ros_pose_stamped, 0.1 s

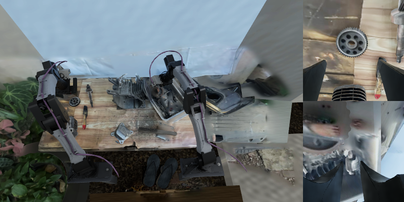R 541 -130 28, 14 43 -89, 87 38 32, 27. L 432 469 87, 32 2 -95, 7 -100 0, 86. Camera -122 -17 925, 50 -2 -86, -4 -100 0
right_pose: {position: {x: 0.5412, y: -0.1295, z: 0.0277}, orientation: {x: -0.510, y: -0.828, z: -0.227, w: 0.053}}
right_gripper: {position: 0.0269}
left_pose: {position: {x: 0.4320, y: 0.4693, z: 0.0867}, orientation: {x: -0.986, y: -0.032, z: -0.164, w: 0.007}}
left_gripper: {position: 0.0863}

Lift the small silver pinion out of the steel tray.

right_pose: {position: {x: 0.5412, y: -0.1288, z: 0.0265}, orientation: {x: -0.506, y: -0.829, z: -0.229, w: 0.056}}
right_gripper: {position: 0.0066}
left_pose: {position: {x: 0.4159, y: 0.4495, z: 0.0944}, orientation: {x: -0.983, y: -0.058, z: -0.170, w: -0.027}}
left_gripper: {position: 0.0743}
